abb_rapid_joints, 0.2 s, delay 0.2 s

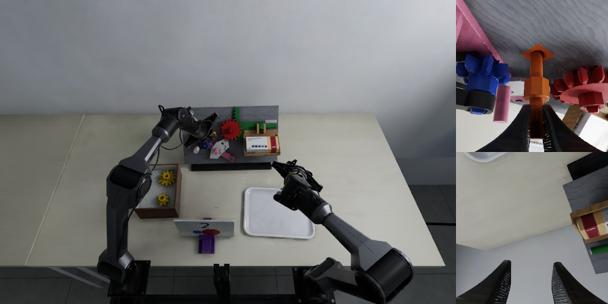R joints 44 72 -49 -46 51 -90, 307 -239 230, 69 -21 -70, 44 88 17, 37. L joints -22 123 -109 -25 57 -46, 477 55 178, 30 -45 -84, 50 -68 54, 11. Camera -168 -41 1030, 56 3 -83, 4 -100 -1
T_ROB_R: MoveAbsJ [43.6,72.1,-48.5,-46.1,51.4,-90.1], vmax, fine, tool0;
T_ROB_R: g_MoveTo 37.2;
T_ROB_L: MoveAbsJ [-22.2,123.1,-109.5,-24.7,57.2,-45.6], vmax, fine, tool0;
T_ROB_L: g_MoveTo 11.3;

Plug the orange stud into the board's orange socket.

T_ROB_R: g_MoveTo 37.9;
T_ROB_L: MoveAbsJ [-21.9,126.5,-113.6,-24.1,58.0,-45.8], vmax, fine, tool0;
T_ROB_L: g_MoveTo 0.0;
